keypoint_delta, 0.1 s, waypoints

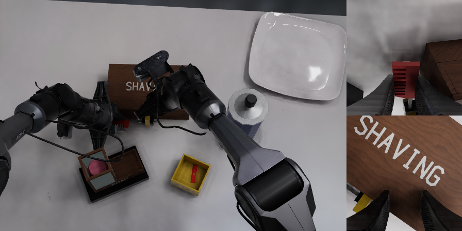R -24 913 420, -20 94 29, 84 0 55, 32. L -131 955 378, 43 89 15, 2 -18 98, 22. Camera 985, 0 92 39, 100 0 0

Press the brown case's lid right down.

R513457499488501489519500509 L500500499500498514500503489
